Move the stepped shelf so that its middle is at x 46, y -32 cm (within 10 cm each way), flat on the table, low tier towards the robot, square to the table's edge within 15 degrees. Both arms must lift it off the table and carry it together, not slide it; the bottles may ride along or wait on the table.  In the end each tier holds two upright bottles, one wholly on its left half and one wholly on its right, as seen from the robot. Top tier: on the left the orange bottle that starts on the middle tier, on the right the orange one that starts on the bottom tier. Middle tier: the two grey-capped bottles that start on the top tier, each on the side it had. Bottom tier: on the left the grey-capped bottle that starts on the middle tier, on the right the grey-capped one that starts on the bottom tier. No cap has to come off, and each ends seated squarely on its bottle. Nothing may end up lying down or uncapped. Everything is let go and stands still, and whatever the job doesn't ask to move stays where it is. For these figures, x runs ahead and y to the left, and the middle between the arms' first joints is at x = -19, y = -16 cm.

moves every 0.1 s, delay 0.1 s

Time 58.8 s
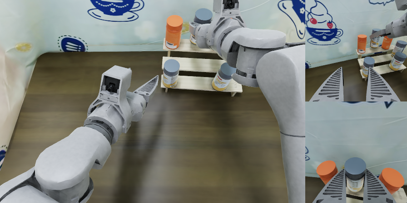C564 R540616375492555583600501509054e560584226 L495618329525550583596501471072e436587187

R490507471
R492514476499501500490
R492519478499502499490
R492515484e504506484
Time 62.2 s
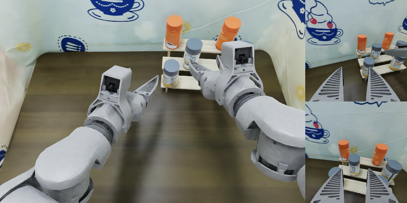C564 R539616340489555583599500513071e568593197 L495618329525550583596501471072e436587187

R502502499
R502502499
R502502499
R501501499
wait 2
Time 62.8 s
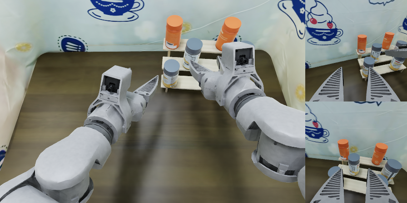C564 R539617340489555583599500513071e568593197 L495618329525550583596501471072e436587187

hold
hold
hold
hold
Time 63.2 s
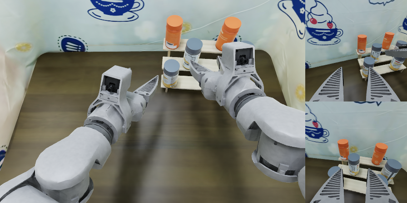C564 R540617340489555583599500513071e568593197 L495618329525550583596501471072e436587187

hold
hold
hold
hold
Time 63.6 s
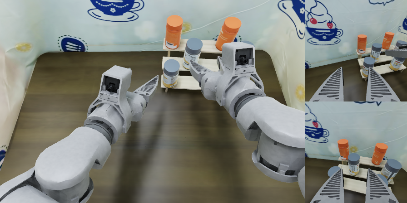C564 R540617340489555583599500513071e568593197 L495618329525550583596501471072e436587187

hold
hold
hold
hold
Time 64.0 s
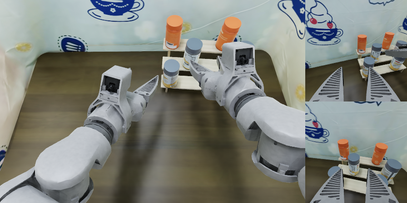C564 R540617340489555583599500513071e568593197 L495618329525550583596501471072e436587187

done
